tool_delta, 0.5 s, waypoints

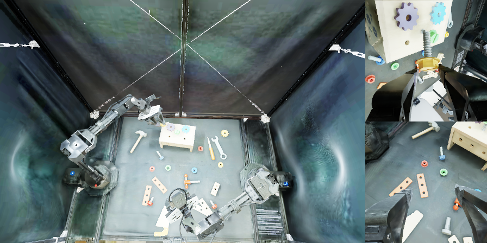R -17 969 98, -46 58 68, 83 -1 56, 59. L -89 994 463, 63 75 -20, 77 -64 1, 26. Camera 1240, 2 90 44, 100 -3 0

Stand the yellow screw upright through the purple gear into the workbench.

R500500500500500500501 L515522499499500456486
